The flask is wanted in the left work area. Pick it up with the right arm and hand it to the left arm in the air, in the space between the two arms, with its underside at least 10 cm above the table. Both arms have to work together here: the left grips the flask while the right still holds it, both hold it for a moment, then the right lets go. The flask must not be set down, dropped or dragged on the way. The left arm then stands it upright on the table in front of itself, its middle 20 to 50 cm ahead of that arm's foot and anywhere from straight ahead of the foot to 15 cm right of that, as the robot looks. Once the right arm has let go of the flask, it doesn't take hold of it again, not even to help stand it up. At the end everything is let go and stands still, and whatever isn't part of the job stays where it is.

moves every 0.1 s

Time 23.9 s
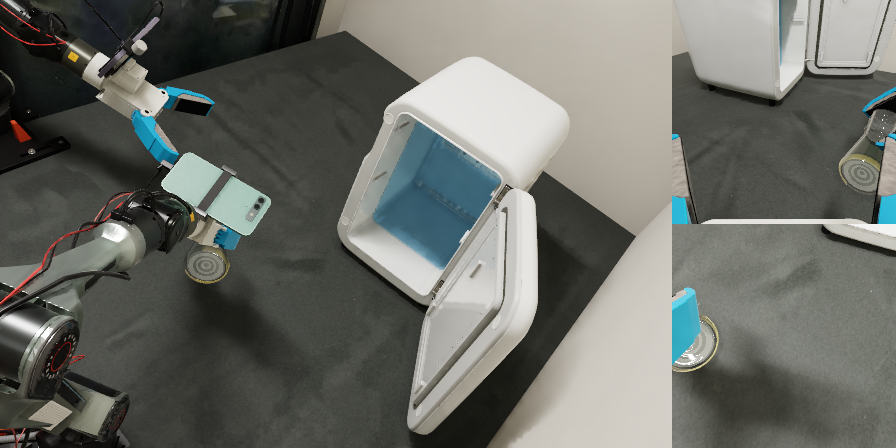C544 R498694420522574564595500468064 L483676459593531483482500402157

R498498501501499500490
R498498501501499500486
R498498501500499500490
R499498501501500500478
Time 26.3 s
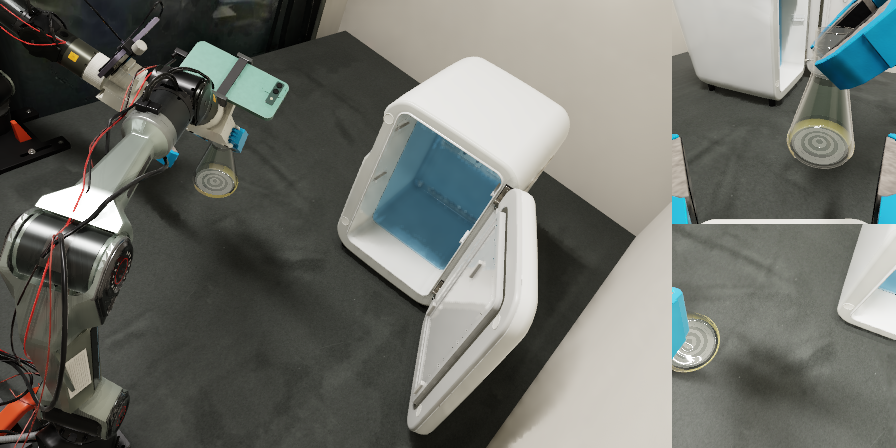C544 R492664449515574565597500478041 L483676459593531483482500402157

R464494543500490500490
R464495534501491500490
R471494523501493500490
R479493515501495500490
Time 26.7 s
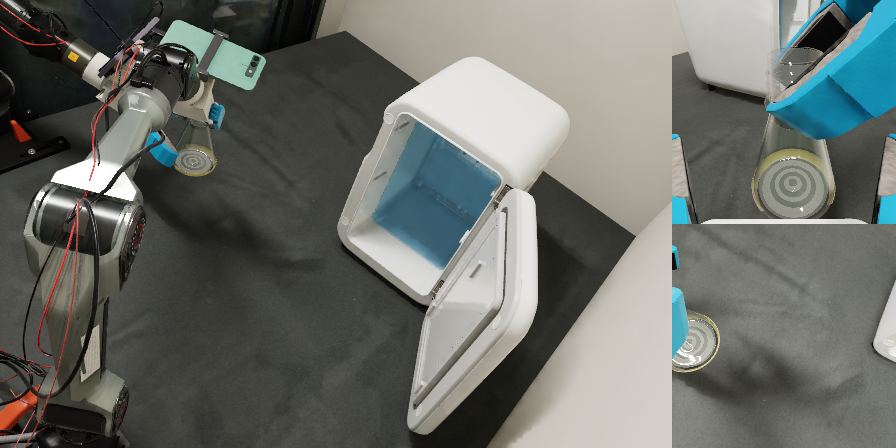C544 R481665459508575566599500488041 L483676459593531483482500402157

R490493509501497500490
R496493505
R499493503
R499493502
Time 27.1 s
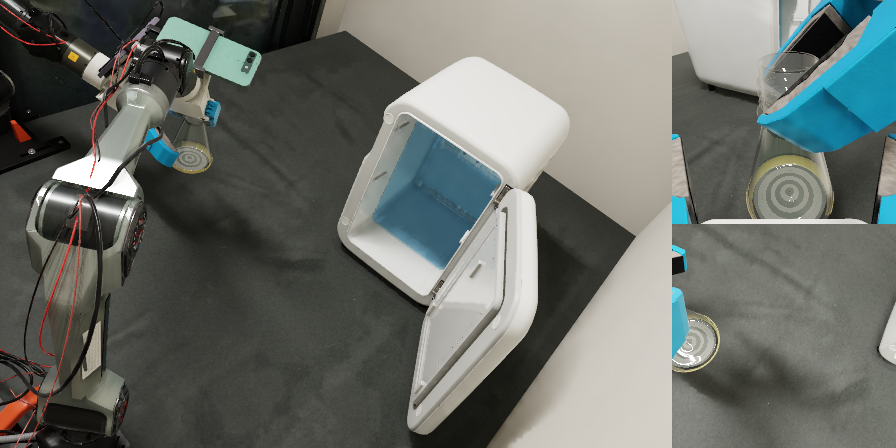C544 R479664461508575566599500489041 L483676459593531483482500402157

R499493502
R499494502
R499496501
R500498500
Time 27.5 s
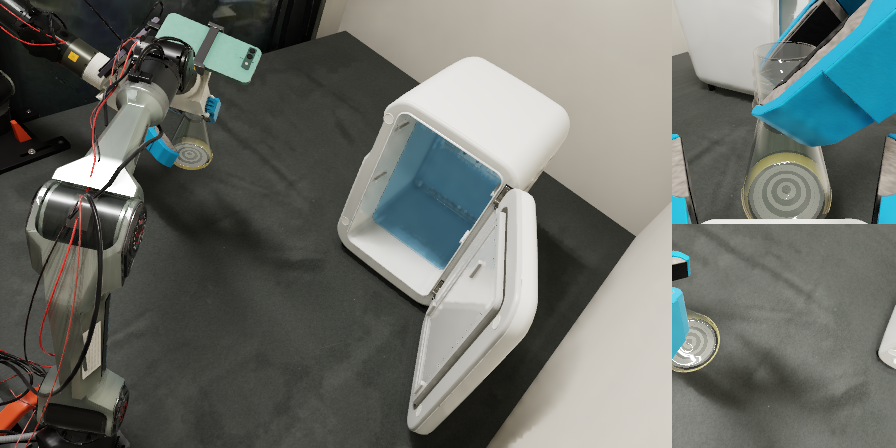C544 R479663461507574566599500490041 L483676459593531483482500402157

hold
hold
L500500498500500500465
L500500496500500499465
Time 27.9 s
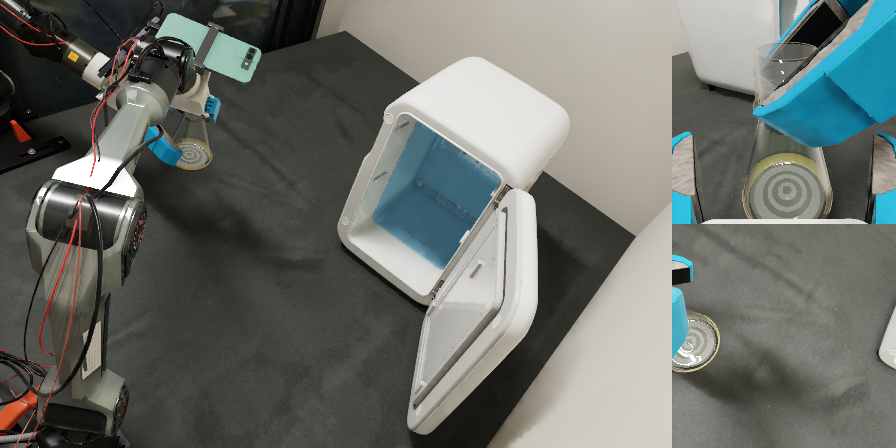C544 R479663461507574566599500490041 L483676460593531483482500402133

L500500497500500499460
L500500497500500500460
L500500498500500500460
L500501498500500500463
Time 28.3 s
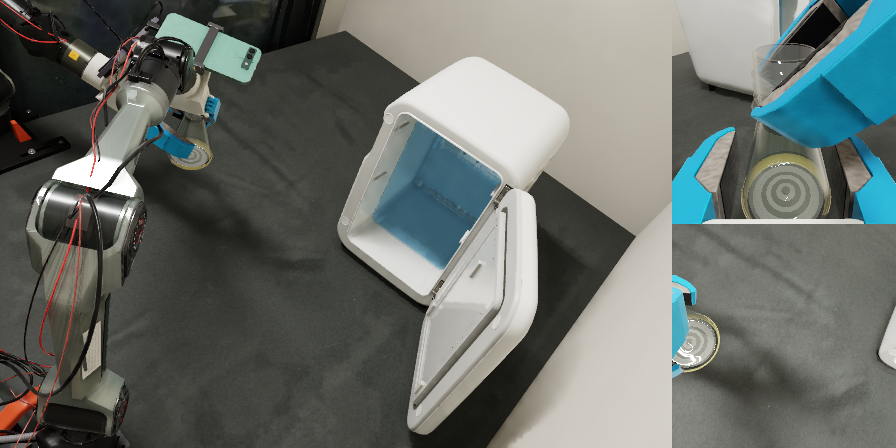C544 R479663461507574566599500490041 L483676459594531483482500402074

L500500498500500500479
L500500499500500500487
L500500499500500500487
L500500499500500500487
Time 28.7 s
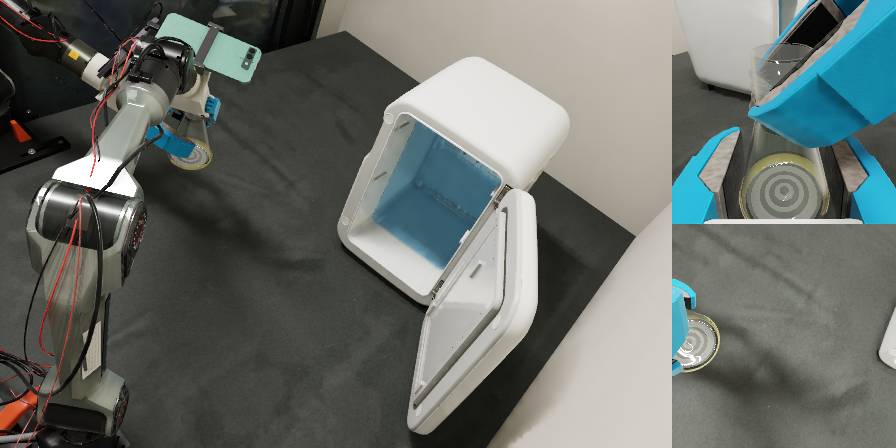C544 R479663461507574566599500490041 L483676459594531483482500402070

hold
hold
hold
hold
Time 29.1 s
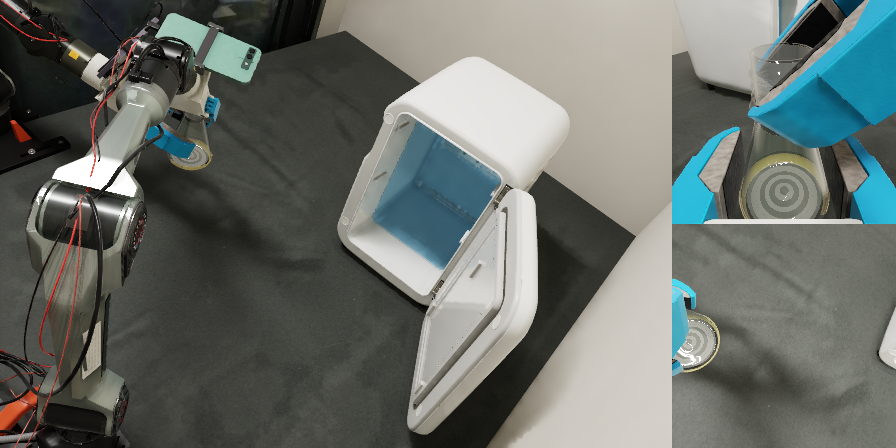C544 R479663461507575566599500490041 L483676459594531483482500402070

hold
hold
hold
hold
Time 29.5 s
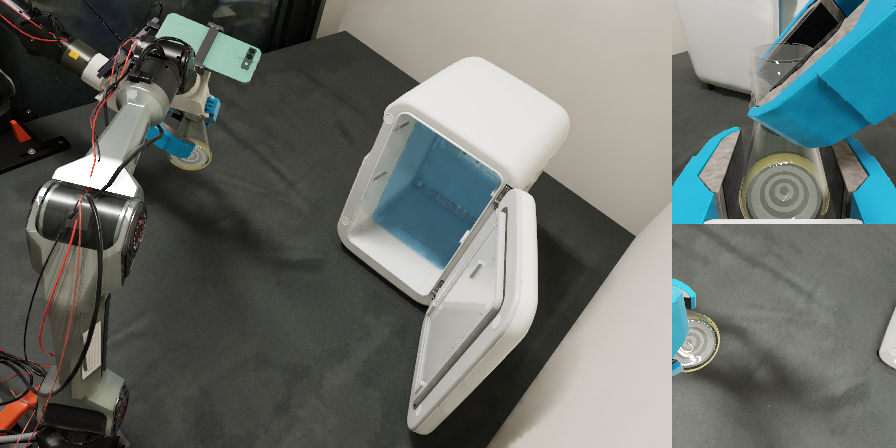C544 R479663461507575566599500490041 L483676459594531483482500402070

R500499500500500500527
R500499500500500500527
R500500500500500500517
R500502500
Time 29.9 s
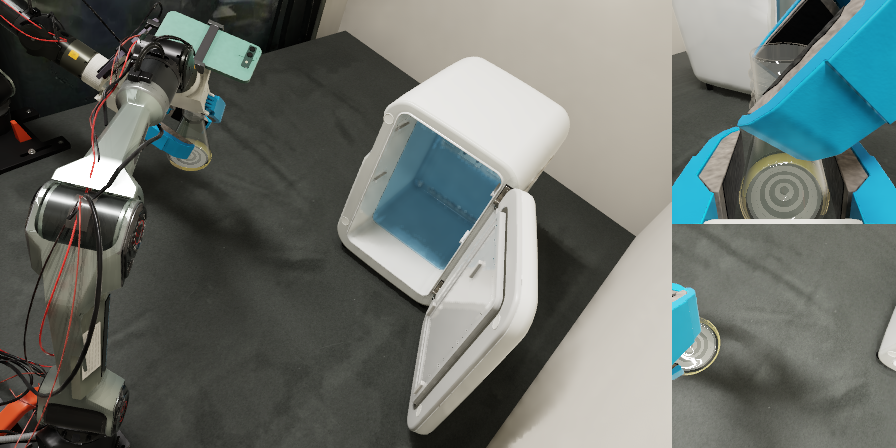C544 R479662461507574567600500490067 L483677458593531483482500402070

R500503500
R500503500
R500503500
R500497493500500500505
R500490487500500500505
R503480471500501500513 L501500509500498499490
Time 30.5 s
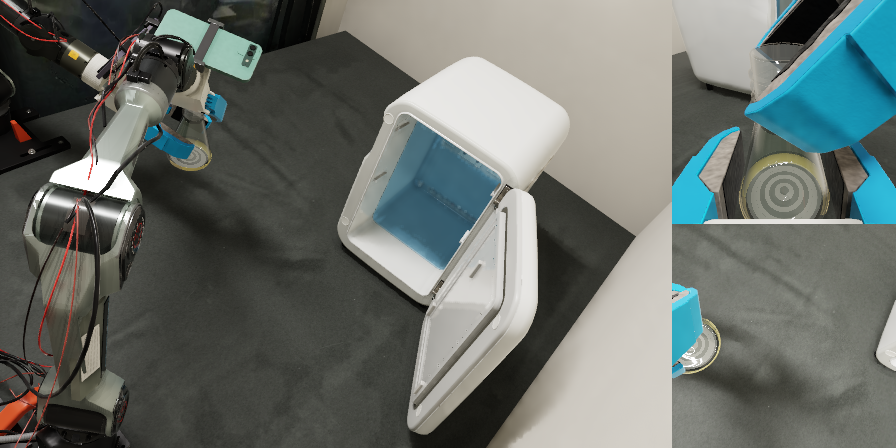C544 R479659459507573568599500490074 L483677458593531483482500402070

R506473456500503500511 L501500517500496499490
R517478443500506500516 L501500534500491499490
R526485437500508500512 L500500548500488499490
R536497436499511500513 L498499564500484499490
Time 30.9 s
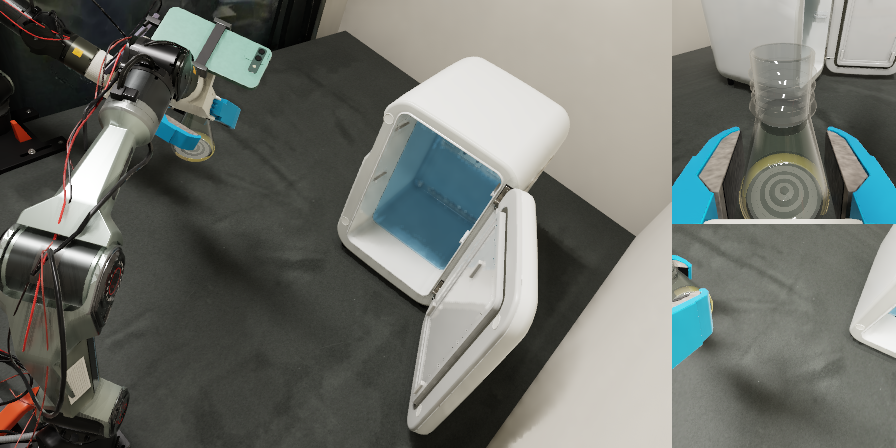C544 R485649442512571570599500483095 L484678470595532492492500400070

R540505437499513500509 L496499574500481499490
R541511439499514500500 L493503579500480499490
R541514441499515500500 L491507579500480500490
R542515443499517500500 L490512578500480499490
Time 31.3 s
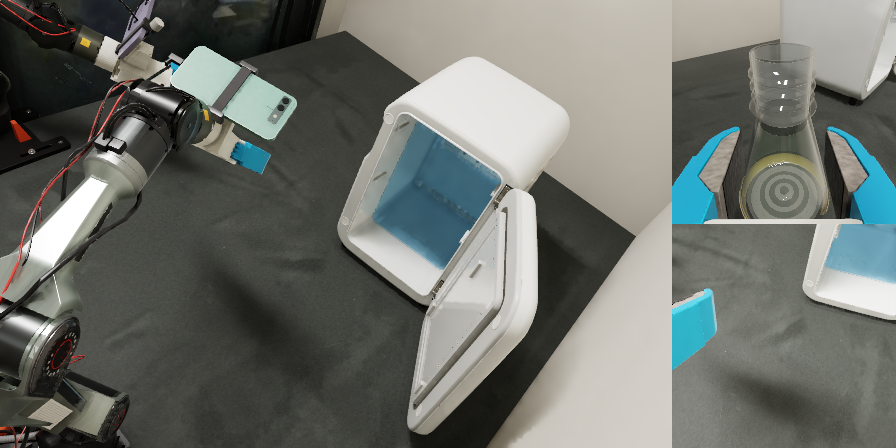C544 R500650422524570567594500466102 L481680496593532516517500401070

R543515444500518500500 L491513577501480499490
R544516444500519500500 L491519575501479499490
R546517445500520499500 L490525573501479499490
R540515452501519499500 L489534568501480499490
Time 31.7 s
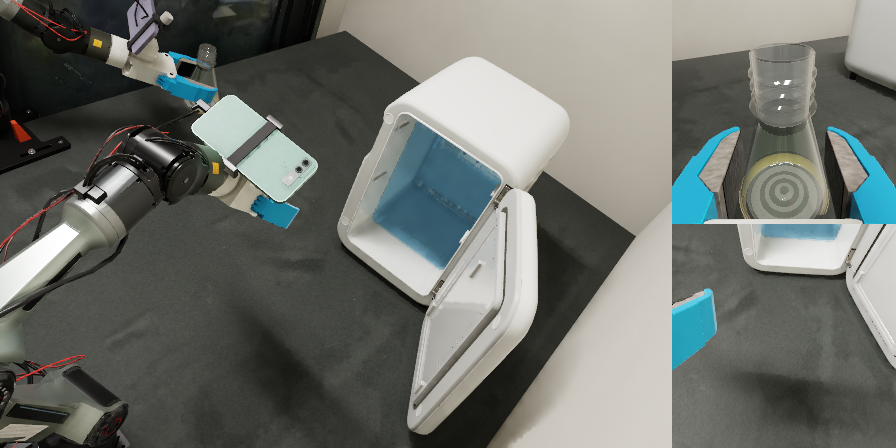C544 R516655403540569560583500445102 L478687521587532537539500408070

R535514458501516499500 L488540562501481499490
R526511469500512499500 L490541545501487499490
R520508477500509499500 L492539532502491499490
R509505489500505500500 L494529518501495498490
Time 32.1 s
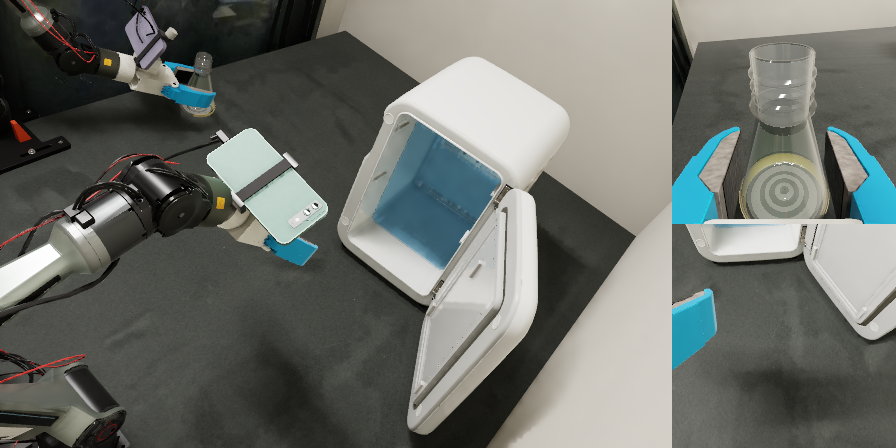C544 R525658393549568554574500433102 L475703536580533551554500416070

R504504496 L497520507501498498490
R500503500 L499511502
R500503500 L500507500
R500503499 L500505499
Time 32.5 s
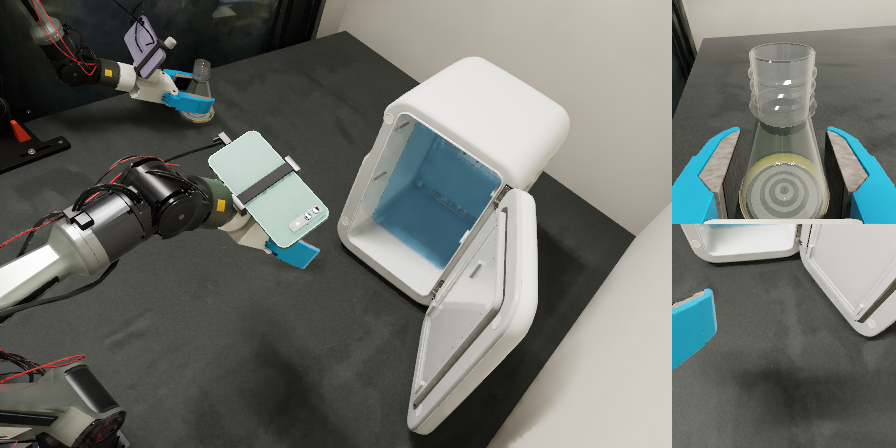C544 R525658392549568554573501432102 L474707538579532552555500416070

R500503500 L499506499
R500503500 L498508498
R500502500 L498509498
L497509497
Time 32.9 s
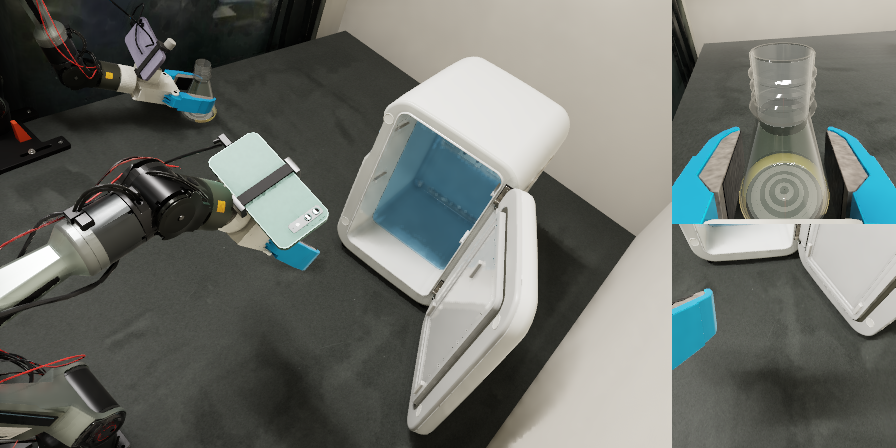C544 R526658392550569553573500432102 L475707538580529553555500416070

L496509497
L496509496
L496509496
L496509496
L496509497
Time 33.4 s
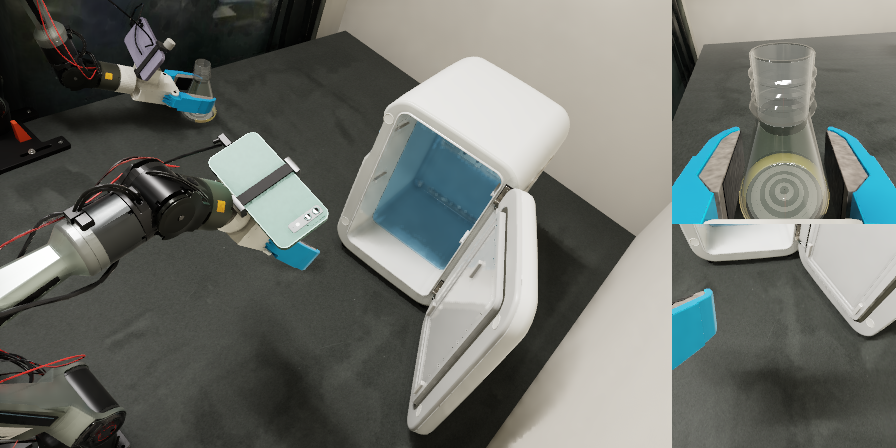C544 R525658392549569553573500432102 L475707538580529552555500416070

L497508497
L497508498
L497508498
L497507498
L498507498
L498507499
L498506499
L498506499
L498506499
L498506499
L498505499
L498505499
L498505499
L499505499
L499505499
L499504499
L499504499
L499504499
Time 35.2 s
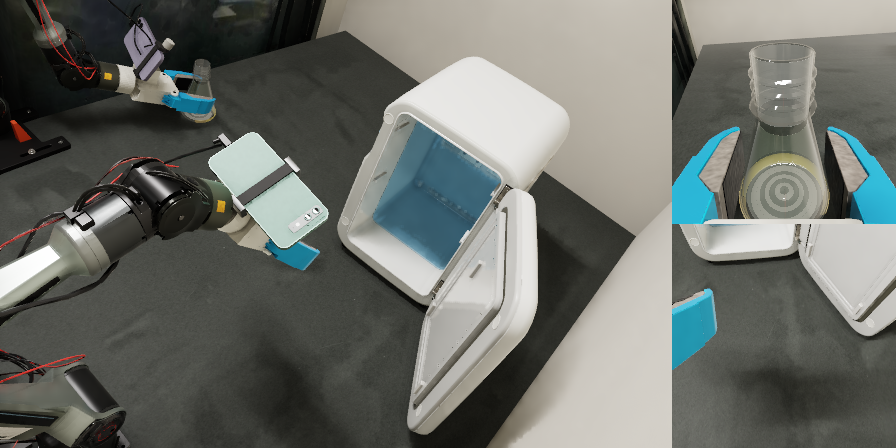C544 R525658392549569553573500432102 L475707538580528552554500416070

L499504499500500501540
L499504500500500501540
L501497501501500499540
L509476506504499493532
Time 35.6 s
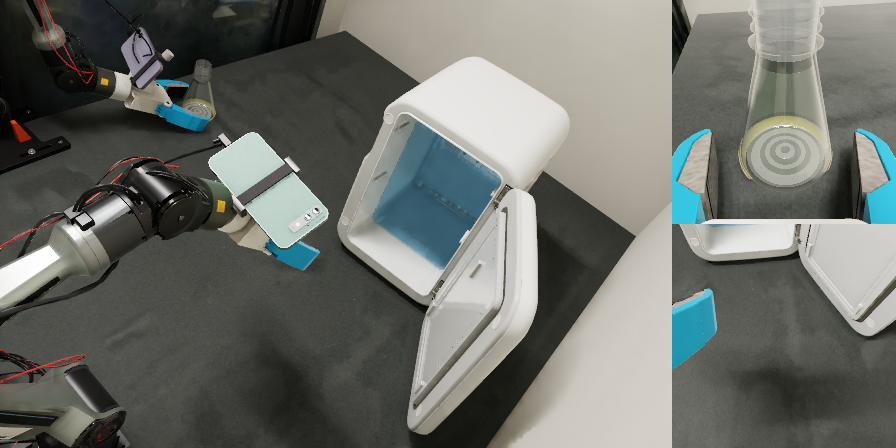C544 R525658392549569553573500432102 L471716536577538550554500416121

L512470507505500491518
L510473506505500492505
L508479504504500494500
L505488502502500497500
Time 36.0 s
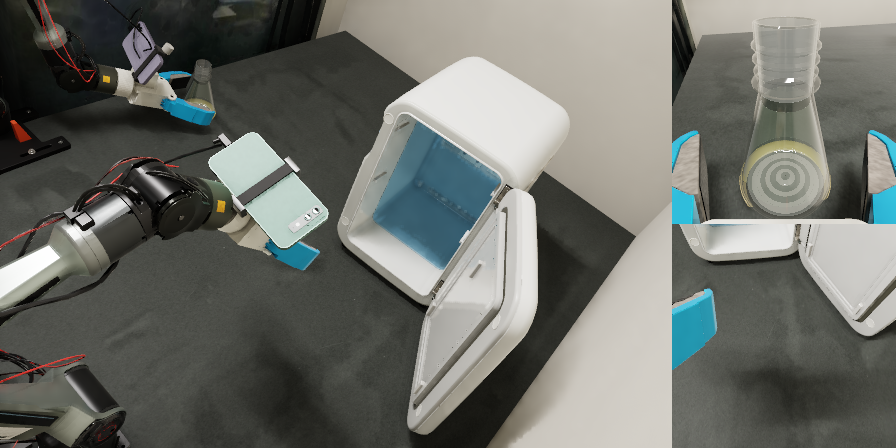C544 R525658392549569553573500432102 L474710537580531552555500416133

L502495501
L498494498
L495491494500502501500
L491483488500505501500
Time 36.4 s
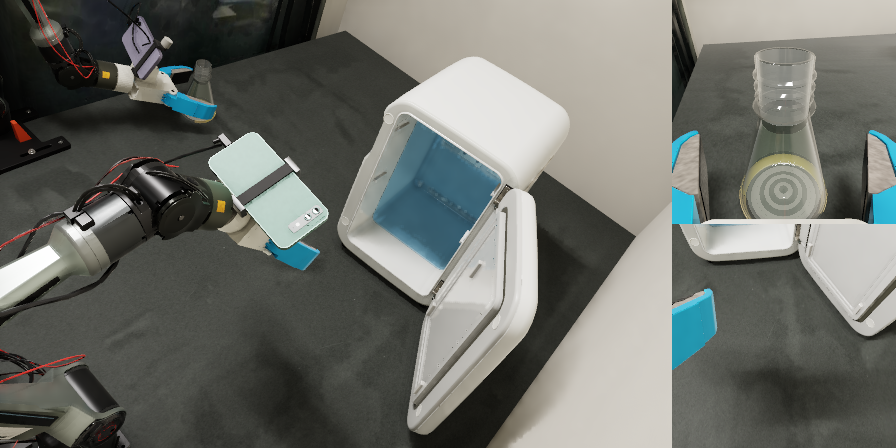C544 R525658392549569553573500432102 L474705537581528552554500416133

L488479482499507502500
L486477475499508503500
L484478472498507504500
L485482474498505505500
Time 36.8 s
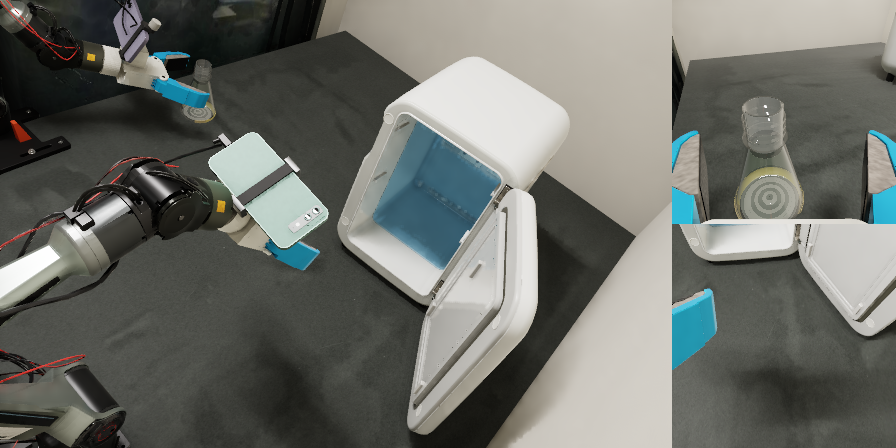C544 R525658392549569553573500432102 L471693529585527545547500412133

L487485477498504505500
L492489482499503503500
L495492486499503502500
L497498492
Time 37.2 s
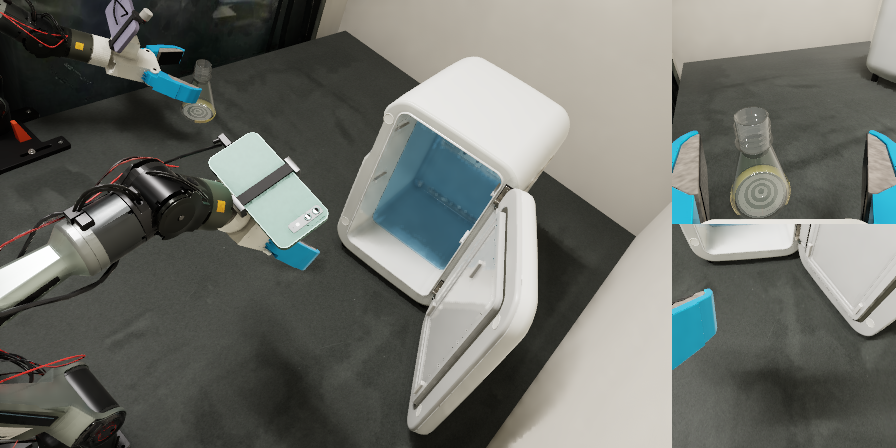C544 R525658392549569553573500432102 L468687524586528542544500410133

L498502496
L499504498
L499504499
L499504499
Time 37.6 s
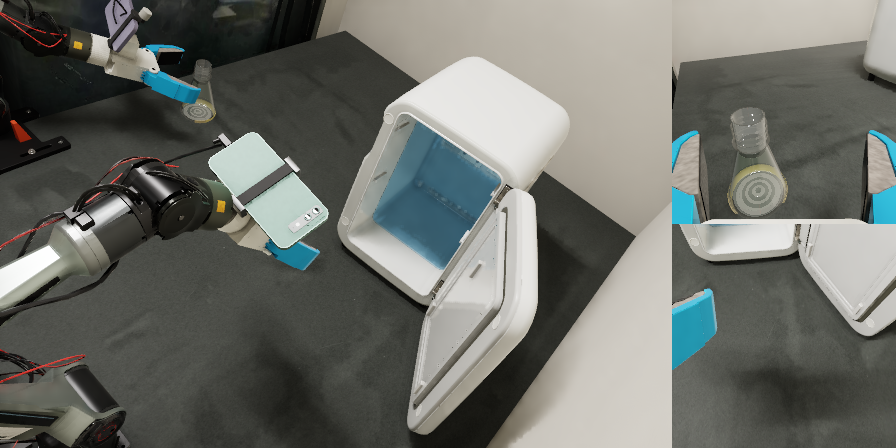C544 R525658392549569553573500432102 L468687523586529541543500410133

L499504499
L500503500
hold
hold
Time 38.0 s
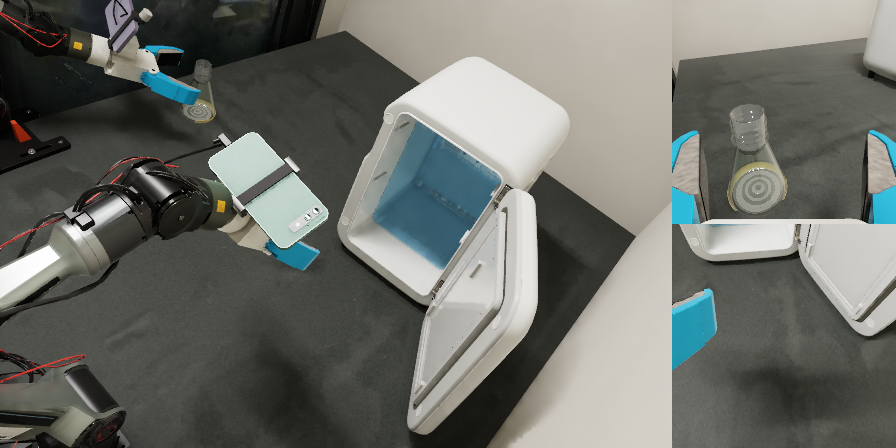C544 R525658392549569553573500432102 L468688523586530541543500410133

hold
hold
hold
hold
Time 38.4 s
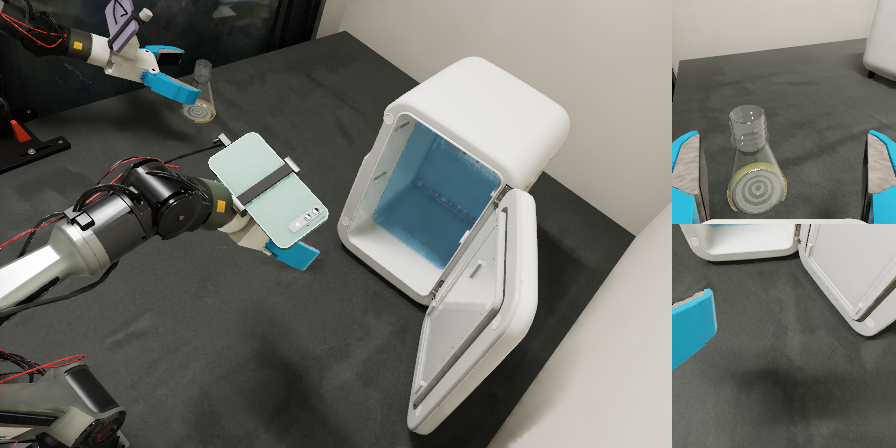C544 R525658392549569553573500432102 L468688523586530541543500410133

hold
hold
hold
hold
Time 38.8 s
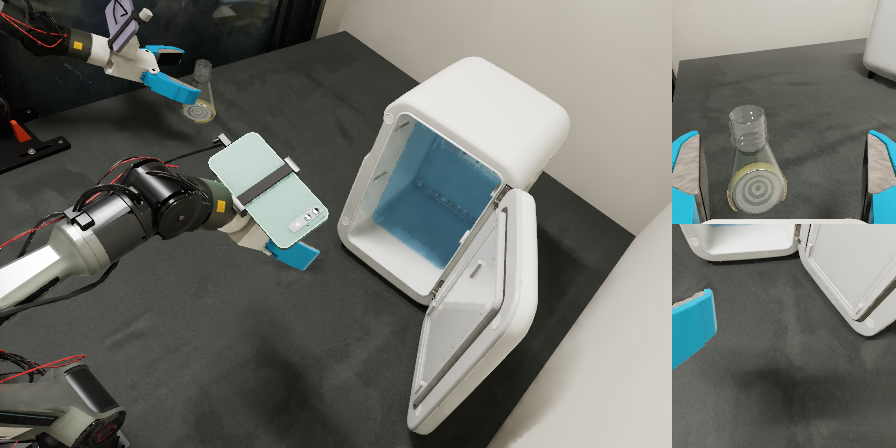C544 R525658392549569553573500432102 L468688523586530541543500410133

hold
hold
hold
hold
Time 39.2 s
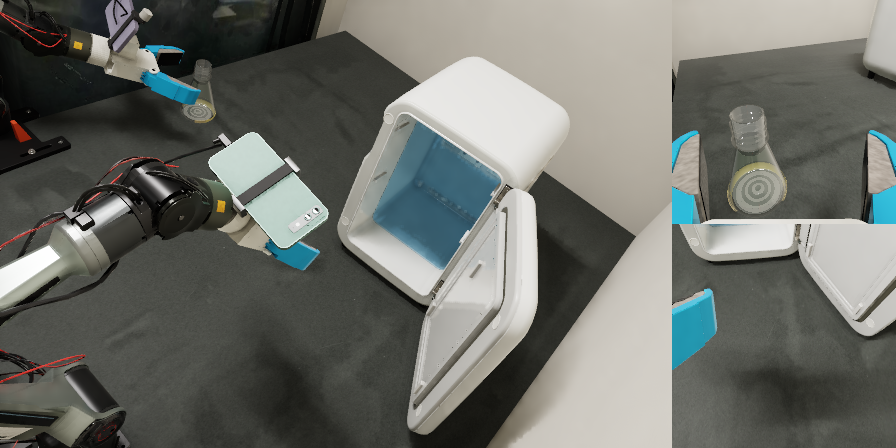C544 R525658392549569553573500432102 L468688523586530541543500410133

done
